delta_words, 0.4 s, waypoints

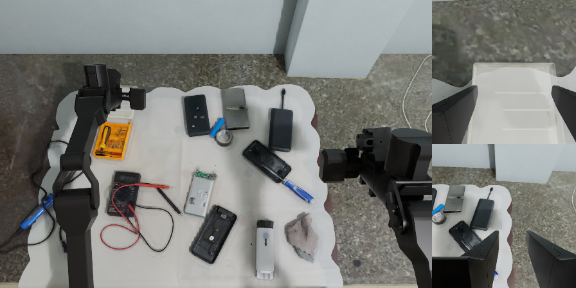R 285 628 305, 0 64 77, 100 -2 2, 27. L -301 890 627, 6 72 69, 100 0 -9, 73. Camera 924, 0 89 45, 100 0 0

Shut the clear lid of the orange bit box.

R right 0 tipaway 0 L right 6 up 6 cw 3 open 3
